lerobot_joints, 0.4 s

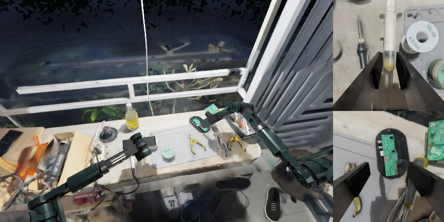R joints -50 79 66 -48 35 58 -25, 742 -240 74, 41 25 -88, 52 -85 0, 64. L joints -107 -97 146 -78 12 82 -66, 580 135 64, 42 6 -91, 16 -99 0, 21. Torso joints 54. Base. Camera 107 1 820, 71 0 -71, 0 -100 0
{"right_j1.pos": -49.7, "right_j2.pos": 79.5, "right_j3.pos": 66.4, "right_j4.pos": -48.2, "right_j5.pos": 34.7, "right_j6.pos": 58.1, "right_j7.pos": -25.2, "right_grip.pos": 80, "left_j1.pos": -107.2, "left_j2.pos": -96.7, "left_j3.pos": 146.4, "left_j4.pos": -77.8, "left_j5.pos": 12.1, "left_j6.pos": 82.5, "left_j7.pos": -66.5, "left_grip.pos": 26, "t1.pos": 53.6, "forward.pos": 0.0, "left.pos": 0.0, "turn_left.pos": 0.0}

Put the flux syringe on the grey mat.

{"right_j1.pos": -49.7, "right_j2.pos": 79.5, "right_j3.pos": 66.4, "right_j4.pos": -48.2, "right_j5.pos": 34.7, "right_j6.pos": 58.1, "right_j7.pos": -25.2, "right_grip.pos": 81, "left_j1.pos": -106.6, "left_j2.pos": -96.4, "left_j3.pos": 147.0, "left_j4.pos": -81.9, "left_j5.pos": 12.3, "left_j6.pos": 86.0, "left_j7.pos": -66.3, "left_grip.pos": 17, "t1.pos": 53.6, "forward.pos": 0.0, "left.pos": 0.0, "turn_left.pos": 0.0}
